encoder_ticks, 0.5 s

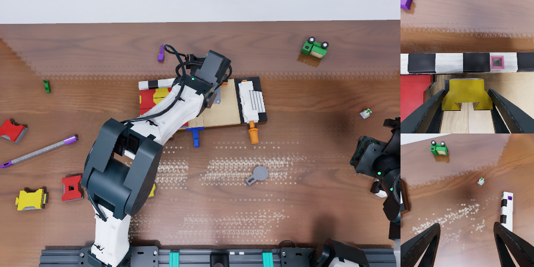R joints -18 47 45 -42 -1 0, 246 -334 208, 69 -23 -69, -32 -95 0, 63. L joints -31 123 88 -29 -16 -30, 465 49 63, 53 4 -85, 8 -100 0, 52. Camera 54 30 794, 35 2 -93, 0 -100 -2
1843,2578,2558,1571,2041,2045,63,1700,3444,3055,1718,1866,1704,52

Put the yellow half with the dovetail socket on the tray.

1845,2590,2562,1569,2053,2052,62,1712,3462,3066,1710,1874,1715,11
